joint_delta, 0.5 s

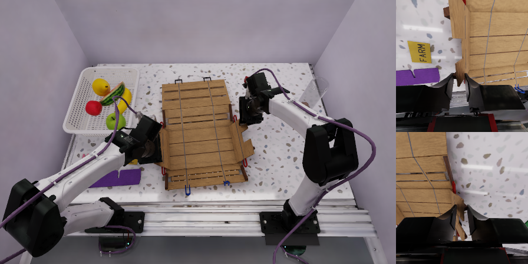R joints 18 102 74 -37 -1 14, 370 -173 79, 40 14 -90, 8 -99 -12, 28. L joints -33 70 44 -41 -9 -37, 213 172 80, 43 -8 -90, 7 -99 12, 29. Camera -118 14 850, 50 0 -87, 0 -100 0

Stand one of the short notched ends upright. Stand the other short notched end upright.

R577515553459583548496 L418584596439418425496
